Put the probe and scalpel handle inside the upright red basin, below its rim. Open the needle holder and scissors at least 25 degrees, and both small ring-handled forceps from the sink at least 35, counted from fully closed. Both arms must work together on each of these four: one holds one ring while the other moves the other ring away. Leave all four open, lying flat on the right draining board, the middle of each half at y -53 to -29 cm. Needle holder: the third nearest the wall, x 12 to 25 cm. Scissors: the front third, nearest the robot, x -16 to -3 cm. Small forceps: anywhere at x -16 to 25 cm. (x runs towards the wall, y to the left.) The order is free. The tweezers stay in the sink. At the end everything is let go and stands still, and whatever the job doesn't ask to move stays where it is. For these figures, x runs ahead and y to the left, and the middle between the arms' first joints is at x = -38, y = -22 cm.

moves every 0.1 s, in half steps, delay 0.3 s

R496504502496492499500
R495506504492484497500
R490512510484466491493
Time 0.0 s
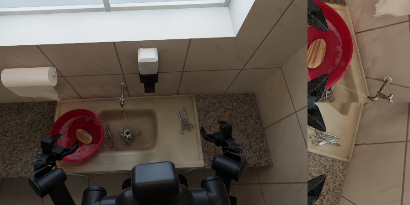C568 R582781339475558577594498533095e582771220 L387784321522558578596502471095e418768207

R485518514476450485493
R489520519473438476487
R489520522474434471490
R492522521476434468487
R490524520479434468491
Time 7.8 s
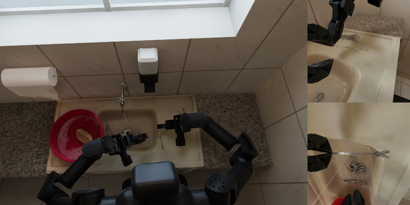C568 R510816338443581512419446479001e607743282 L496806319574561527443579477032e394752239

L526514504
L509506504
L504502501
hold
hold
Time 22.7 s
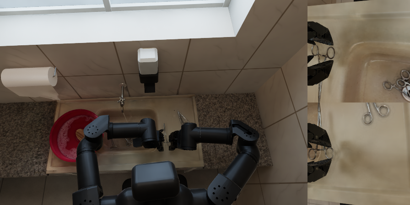C568 R528825313479598500498500400030e607724294 L516825313520598503485500599038e437725300

L500500497500500500470
hold
hold
hold
L491500499498508499490
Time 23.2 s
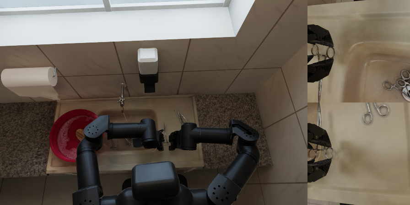C568 R528825313479598500498500400030e607724294 L516825313520598504485499599031e436724300

L483500503498518499490
L471500509500528500490
L463500513500536503490
L459498515500540503490
L459498520502540501490
L462498522500540500490
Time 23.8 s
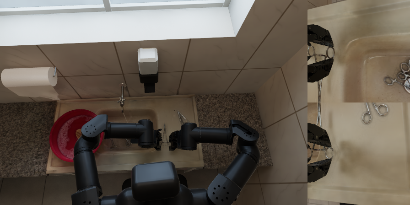C568 R529825313479598500498499400030e607724294 L512825314521598500501500600031e434720301

L464500526500538500490
L471498523502530501490e484482498
L478498521502524501490e487492498
L490500510500512500490
L496500505
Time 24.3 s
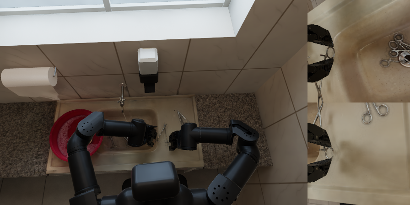C568 R529825313479598500498499400030e607724294 L504825318520598493533500595031e430710302

hold
hold
L499500502500500500514
L499498502500500500512
L499498502500500500510
hold
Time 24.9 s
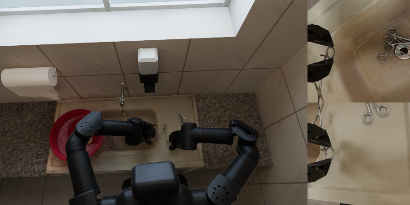C568 R529825313479598500498500400030e607724294 L502825320519598491542500591031e428709302

L498488503
L498478503
L496454505
L496436505
R502502514500504500490 L499444509
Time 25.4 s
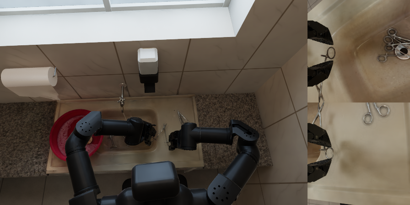C568 R528824313479598500498500400030e607724295 L501824320518598491542501591041e428708301

R506502529500510500490 L500460507
R512502565500522500490 L499480504
R515504595500530500490 L500492503
R520506616500534500490 Le494508498
R520508620500538500490 Le492510497
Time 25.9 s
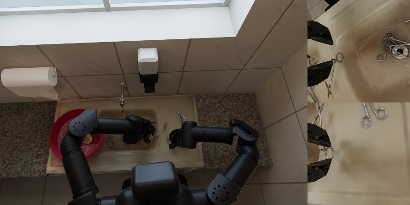C568 R529825317479598501493500400030e606724295 L500813320518598491542501591041e425702301

R520508626500540500490
R519508624500538500490
R515516602500532500490
R509524583502526501490
R502534541499514502490
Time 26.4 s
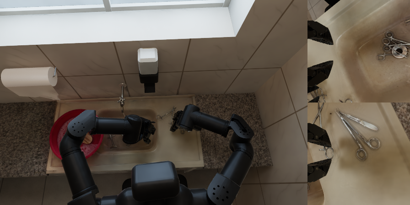C568 R535826346481598508462500408030e600725299 L500813321518598491542500591041e424702301

R500540510
R499532494
R502520494
R502510497
R501506498
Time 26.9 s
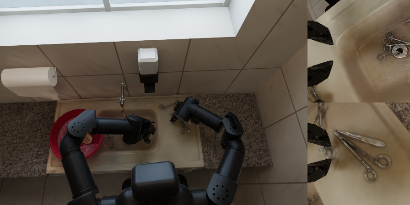C568 R537833360482598511449500414030e592728302 L501813321519598491542500591041e424702301

R502504497
R500504497
R500504497
R500502497
R501502498
hold
R501500498500500500514
R501500498500500500512
R501500498500500500511
R502500501500500500505
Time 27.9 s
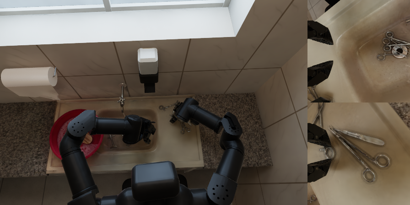C568 R537834360482598510449499414030e591729302 L501813321519598491542500591041e424702301

R502492501
R502486501
R504468498500498500500
R506454499502496501500
R523456489502480501500
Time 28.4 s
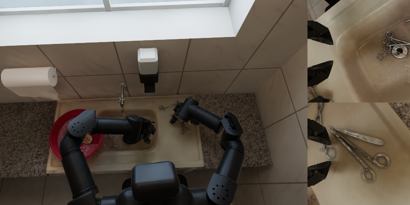C568 R537834359482598510449499414041e592729302 L501813321519598491542500591041e424702301

R540466475502464501500
R561482463501450498500
R569488456501444498500
R574492452500442497500
R574494452500440497500
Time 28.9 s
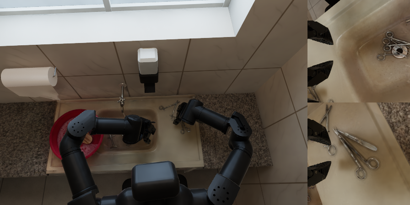C568 R541826355479598507467499406041e601722299 L501813321519598491542500591041e424702301

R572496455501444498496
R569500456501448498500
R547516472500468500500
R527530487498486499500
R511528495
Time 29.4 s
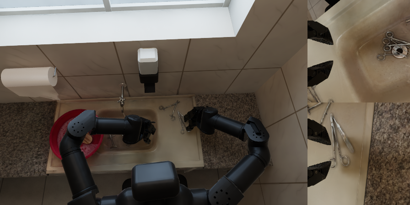C568 R557825343479598496520500402040e614714291 L501813321519598491542500591041e424702301

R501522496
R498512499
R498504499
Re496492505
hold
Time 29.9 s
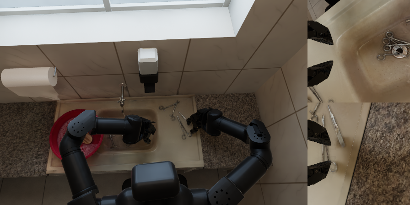C568 R562830341480598493531499405038e616714289 L501813321519598491542500591041e424702301

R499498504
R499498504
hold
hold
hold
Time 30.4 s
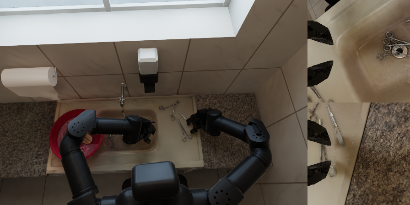C568 R562831340480598493531499405038e616714290 L501813321519598491542500591041e424702301

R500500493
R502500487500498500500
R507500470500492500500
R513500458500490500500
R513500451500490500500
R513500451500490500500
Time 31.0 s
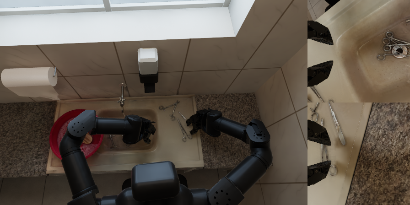C568 R562831338480598493533499406038e616713289 L501813321519598491542500591041e424702301

R510500463500492500500e513480489
R508500476e506478499
R505496494
hold
hold
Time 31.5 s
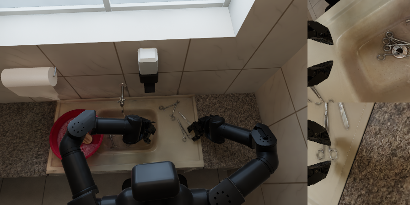C568 R564831328481598491540499408038e621711285 L501813321519598491542500591041e424702301

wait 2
R501504498
R501510498
R501512498
R501514496
R501514496
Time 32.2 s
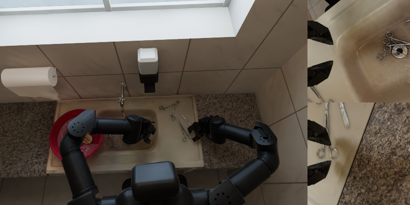C568 R565831328481598491541500409038e621710285 L501813321519598491542500591041e424702301

R501510496e491490513
R501510496500502500500e489488515
R502508504
R502506504
R502506501
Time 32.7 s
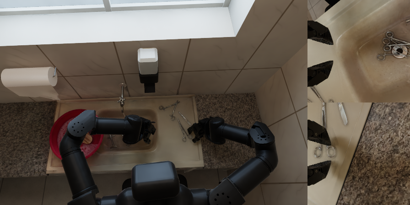C568 R564834326481598491540500408038e619710286 L501813321519598491542500591041e424702301

R500506497
R500508497
R500508497e492492511
R500506497e491490513
R500500500
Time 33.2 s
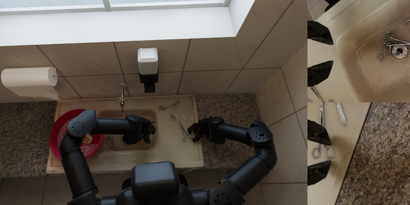C568 R565835327481598492540500408038e618709288 L501813321519598491542500591041e424702301

hold
hold
hold
hold
R500498500
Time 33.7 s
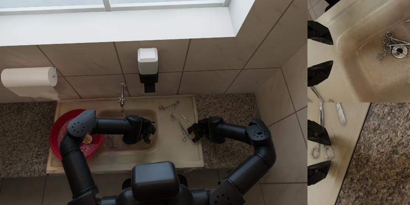C568 R565835327481598492540500408038e617708289 L501813321519598491542500591041e424702301

R500498500500500500462
R500498500500500500462
R502496501500500500470
R503498500500500500472
R502492501500500500472
R502486501500500500472
R497472500500502500490
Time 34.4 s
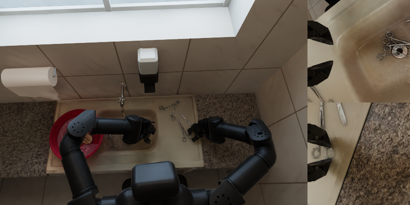C568 R565835327481598491540500408029e617708289 L501813321519598491542500591041e424702301

R493462500e507472493
R463464490502514501490e500476503 L510500497500492500500
R438470483503522500490 L517500493500484500500
R407476465502524501490 L546500481501466498500
R391480463502528501490 L564500472501450498500
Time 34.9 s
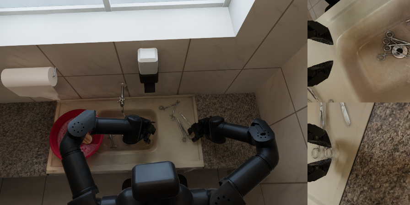C568 R564831326481598491539499408029e618705288 L501813321519598491542500591041e424702301

R391486456499528502490 L582502461498444499500
R394488456499526502490 L586504463497438498500
R412490464499522502490 L567518469496456495500
R425490471499516502490 L544532477496476495500
R451494482500512503490 L518532488498490499500e516510499
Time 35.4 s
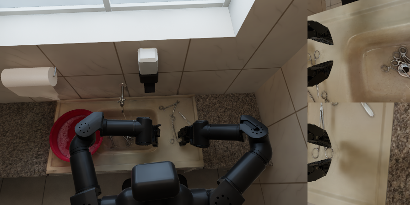C568 R542825318480598498510500400029e612706295 L512813317519598502502498600041e432715302

R465496490500506503490 L507522493e508484506
R488500496 L495510506
R493500500 L498504503
hold
hold
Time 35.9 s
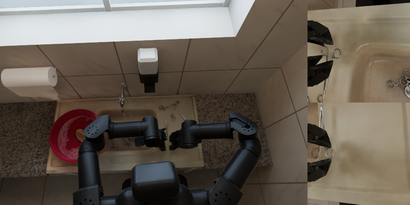C568 R529824313479598500498500400029e605712300 L519819313521598503485500599041e438726300

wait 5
L499506502
L496510502
L494520501
L493528500
L492526497e500500500
L495520496e502498501
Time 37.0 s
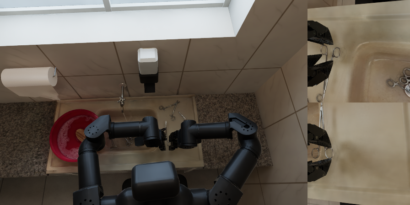C568 R528824313479598501498500400029e604712300 L519820314521598504486499599041e439726300

L496510502499500502460
L500504500500500500460
L500500500500500500468
L500500500500500500474
L500500500500500500474
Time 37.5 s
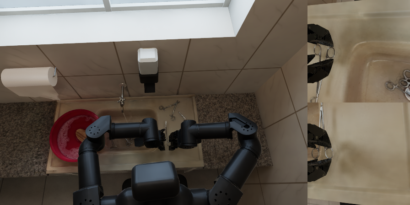C568 R528824313479598501498500400029e604712300 L518825313520598503485500599030e439726300

L498500499500500500474
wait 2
L489500502500510500490
L479500505500520500490
L465498511500534500490
L454498516500542500490
R497498500 L451498524500546500490
L451498527502546501490
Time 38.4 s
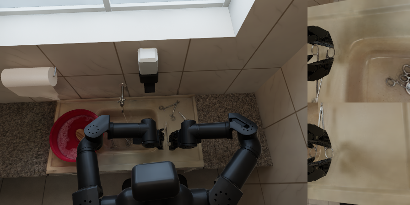C568 R529824313479598501497500400029e604712300 L516825314521598502492500600027e437724301

L461498526502536501490
L472498522502528501490
L485498514502514501490
L495498506e492504497
Le492508497
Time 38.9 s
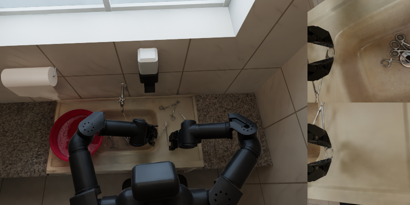C568 R529824313479598500497500400029e604712300 L505825319519598493532500595027e431711302

hold
hold
hold
L500500503501500498514
L500500503501500498514
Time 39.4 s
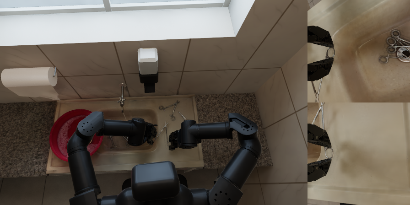C568 R528824313479598501498500400029e604712300 L504825320518598493536500593027e430710302

L500500503500500500512
L501500498498500499505
L498490499
L496478499
L495454504
L494436505
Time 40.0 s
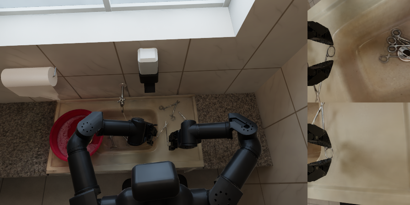C568 R528824313479598501498500400029e604712300 L504825320519598493536500593039e429710302

R501500496500508500490 L495444506
R503502492500516500490 L495462506
R507504480500534500490 L498482503
R512506469500550500490 L498492503
R515508459497560500490
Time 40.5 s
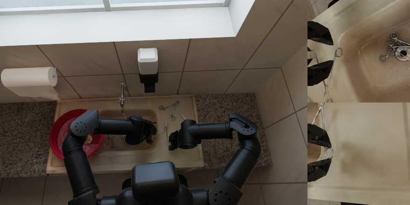C568 R528824312479598502494500400029e605713299 L503814320520598492536500593039e426704301

R514510456497564500490 Le496510499
R516512454497566500490 Le496510499
R518512451497566500490
R519512450497566500490e538542441
R519512447497566500490e534544439
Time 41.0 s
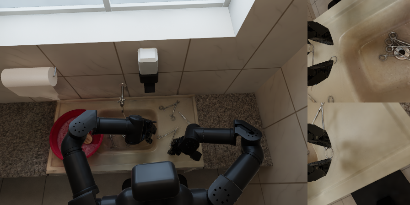C568 R531824306482598511453501412029e610720294 L503812321520598493536499593039e426703301

R515524449494554501490
R513534455494540501490
R508538476498520499490
R504540484
R500528493
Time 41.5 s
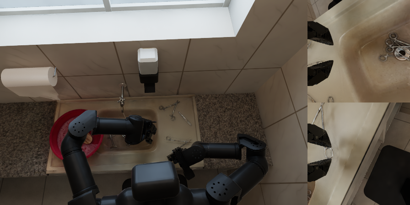C568 R534828296490598520411500455029e617730281 L503812321520598493536500593039e425704301

R499516494
R498506496
hold
hold
hold
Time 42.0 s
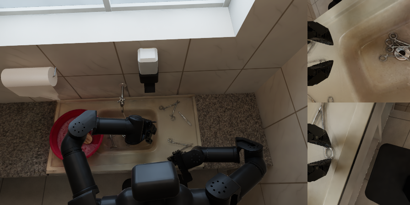C568 R535834294492598520408500460029e617733279 L503812321520598493536500593039e425704301

R500502497499500502514
R500502497499500502512
R503500500500500500510
hold
R503492500
R501484498
R502466504
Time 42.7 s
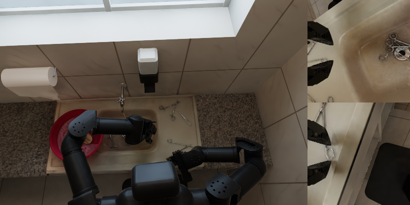C568 R535834294491598519408500460038e617733279 L503812321520598493536500593039e425704301

R502452511
R510460551503494500500
R518474584503490500500
R528482619504490501496
R529486627504490501500
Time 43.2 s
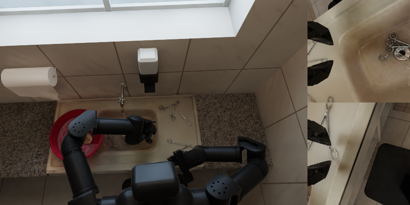C568 R536828294491598518409499459038e618730279 L503812321520598493536500593039e425704301

R532488634503490500494
R527488630503488500500
R527486630504488501494e474490533
R526488628504488501500e468494534
R523490625502488501495
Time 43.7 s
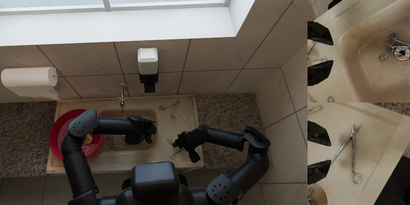C568 R543826319489598516414499449035e616723286 L503812321520598493536500593039e425704301

R524490621502488501500
R523486625503488500495
R524490618503488500500
R513508581502492501500
R507526545
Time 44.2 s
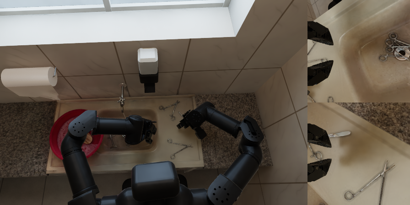C568 R550825349487598516421499439028e608720295 L503812321520598493536500593039e425704301

R501530513
R497524500
R497512498
R497506498
hold
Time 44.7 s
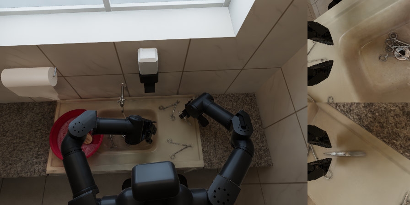C568 R554829364486598516424500435026e600720301 L503812321520598493536500593039e425704301

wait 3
R498504499
R500508497
R501510498
R501512498
R500512497
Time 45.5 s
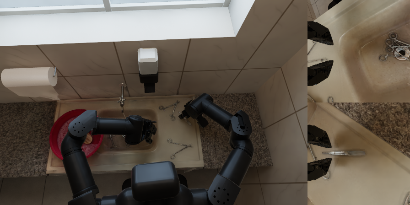C568 R553830364486598516424500435026e599721301 L503812321520598493536500593039e425704301

R500508497
R501508498
R501510498
R500508497
R500506497
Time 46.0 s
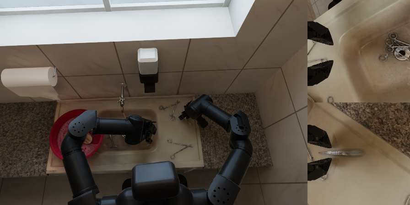C568 R553833364486598516424499435026e599722301 L503812321520598493536500593039e425704301

R498504499
R500506500
R500506500
R500506500
R500506497
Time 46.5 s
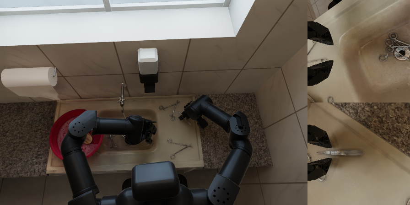C568 R554834363486598516424499435026e598722301 L503812321520598493536500593039e425704301

R500506497
R500506500
R500500500
hold
hold
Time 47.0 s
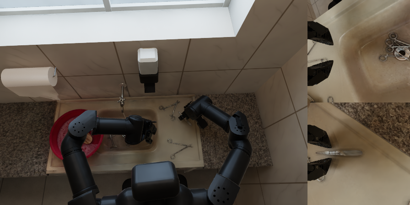C568 R554835363486598516424499435026e598723301 L503812321520598493536500593039e425704301

hold
R500500500500500500474 L500500500500492503500
R500500500500500500474 L500500500499484504500
R504502501500500500482 L502496497495464506500
R507504500501500498492 L501494498491446509500
R507502500501500498492 L506492499490438507500
